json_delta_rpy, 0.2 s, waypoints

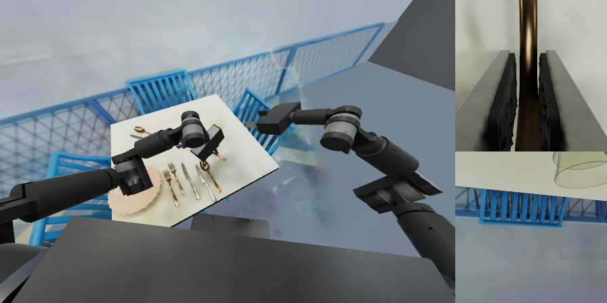R 597 -66 231, 51 68 -53, -80 61 0, 86. L 522 111 45, 23 -15 -96, 80 -54 28, 8. Base. Head 6 54. Camera 152 8 609, 56 6 -82, 10 -99 0

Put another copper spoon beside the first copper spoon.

{"right": {"position": {"x": 0.1, "y": 0.0, "z": 0.2}}, "left": {"position": {"x": -56.5, "y": -58.1, "z": -17.3}, "rotation": {"roll": 0.3, "pitch": 0.4, "yaw": -13.1}, "grip": 0.00}}
